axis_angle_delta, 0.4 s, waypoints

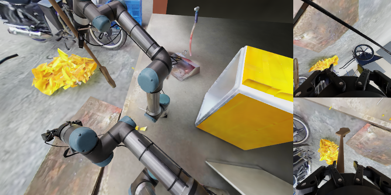R 611 -373 794, 50 -6 -86, -31 92 -24, 68. L 527 160 675, 81 -18 -55, 49 72 48, 87. Camera 63 264 1239, 8 -53 -85, -99 -16 0

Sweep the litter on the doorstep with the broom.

right position: -0.6 1.3 3.1; rotation: 0.61 -0.20 -0.77 10.6; gripper: 2.8
left position: 0.8 -1.6 0.3; rotation: 0.50 -0.64 -0.58 4.3
